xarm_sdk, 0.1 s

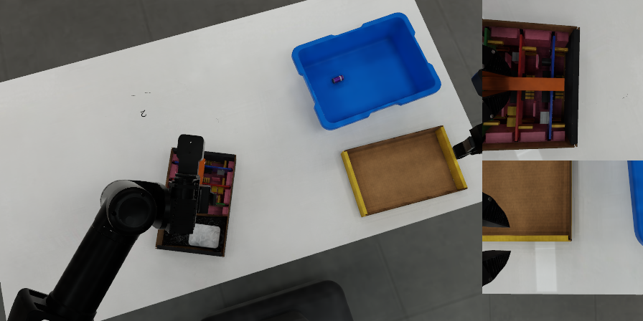R 303 -527 87, 0 0 -100, -3 -100 0, 27. L 392 87 63, 24 -9 -97, -39 -92 -1, 16. Camera 209 37 1024, 23 -7 -97, -29 -96 0
right.set_servo_cartesian([303.3, -527.0, 86.9, -179.8, 0.2, -1.9])
right.set_gripper_position(239)
left.set_servo_cartesian([392.5, 87.1, 63.2, -179.5, -15.1, -23.1])
left.set_gripper_position(143)

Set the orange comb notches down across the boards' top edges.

right.set_servo_cartesian([303.6, -527.0, 87.0, -179.8, 0.2, -2.0])
right.set_gripper_position(245)
left.set_servo_cartesian([390.7, 86.4, 60.4, -179.5, -14.7, -23.1])
left.set_gripper_position(0)
